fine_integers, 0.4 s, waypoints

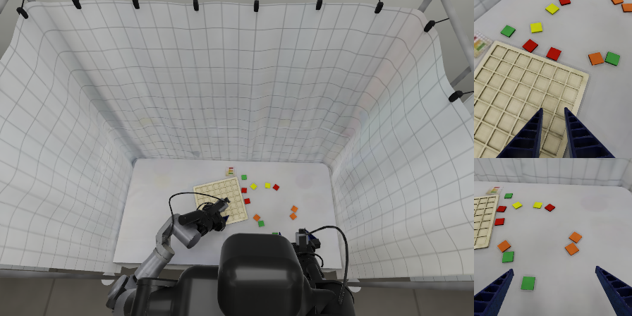R 251 -208 109, 82 14 -56, 15 -99 -2, 103. L 334 73 66, 42 -53 -74, -78 -63 1, 30. Camera 58 14 1244, 42 1 -91, 2 -100 0
25100,-20801,10886,-26871,-1909,-14281,10340,33393,7273,6614,24094,-11412,9315,2972

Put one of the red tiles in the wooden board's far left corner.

25100,-20801,10886,-26871,-1909,-14281,10340,39953,-1117,3722,21112,-16268,6889,2903
